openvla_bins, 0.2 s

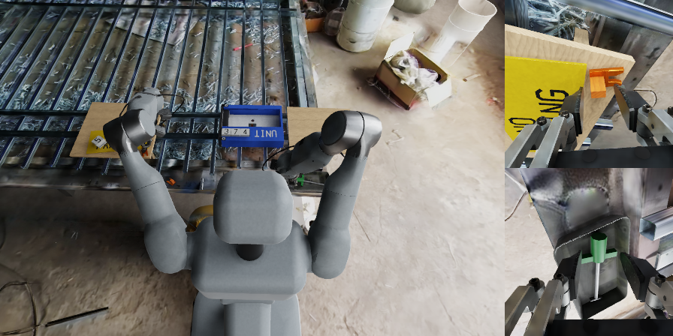R 206 47 1307, 27 19 95, 19 -97 14, 45. L -511 -92 1297, -41 58 70, 33 82 -47, 33. Camera 1206, 3 -51 -86

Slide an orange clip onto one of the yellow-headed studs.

132 131 142 128 138 126 85 128 128 128 131 133 125 85
